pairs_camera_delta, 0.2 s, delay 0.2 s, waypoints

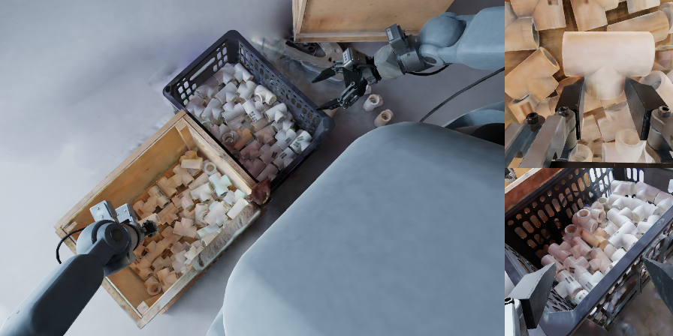R 157 -179 987, -80 29 53, -6 -91 41, 79. L -274 172 1089, 7 7 100, 87 -49 -2, 32. Camera 1188, 0 -21 -98

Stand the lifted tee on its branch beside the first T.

R: position x=-51 y=+16 z=-31 rotation rx=+1.0 ry=-2.5 rz=-3.2 grip=+1 | L: position x=+20 y=-28 z=-33 rotation rx=+11.1 ry=+2.8 rz=+13.7 grip=-32
